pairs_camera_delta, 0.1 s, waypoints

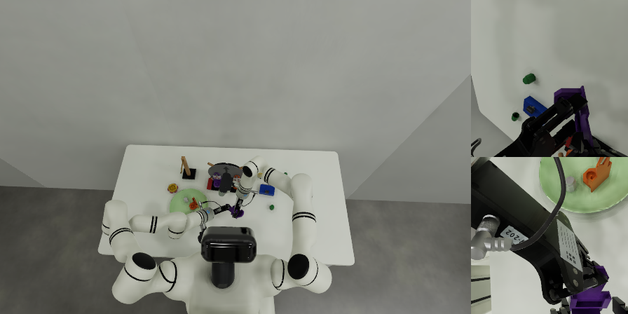R 1 244 1259, -21 65 73, 16 -72 68, 55. L -37 227 1247, 54 -7 84, -78 33 53, 3. Camera 1330, -1 -49 -87

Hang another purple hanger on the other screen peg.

R: position x=+0 y=+1 z=+0 rotation rx=-0.2 ry=-0.7 rz=+0.3 grip=-41 | L: position x=+1 y=+1 z=+0 rotation rx=-0.5 ry=+0.1 rz=-0.3 grip=-3
